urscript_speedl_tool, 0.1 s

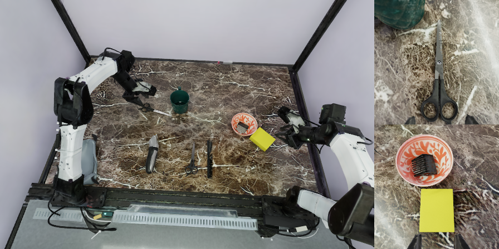R 374 732 363, -46 77 45, 71 2 70, 32. L -190 801 558, 46 88 -16, -32 0 -95, 47. Camera 866, 1 88 48, 100 -1 0

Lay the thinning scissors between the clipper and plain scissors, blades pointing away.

speedl(in_tool([0.000, 0.000, 0.000, 0.00, 0.00, 0.00]), a=5) # right
rq_move(167) # right
speedl(in_tool([0.004, -0.001, 0.000, 0.00, 0.03, -0.03]), a=5) # left
rq_move(126) # left
